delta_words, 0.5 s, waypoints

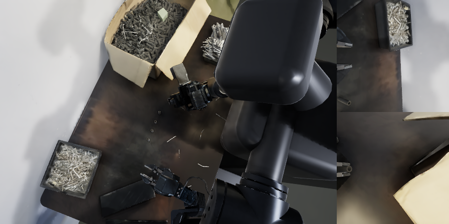R 16 906 287, -39 90 19, 85 27 45, 9. L -79 831 -14, -78 49 39, 45 0 89, 26. Camera 953, 0 97 25, 100 0 0

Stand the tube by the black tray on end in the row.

R left 13 down 7 near 13 tipaway 15 ccw 11 tipleft 9 close 9 L right 0 open 1
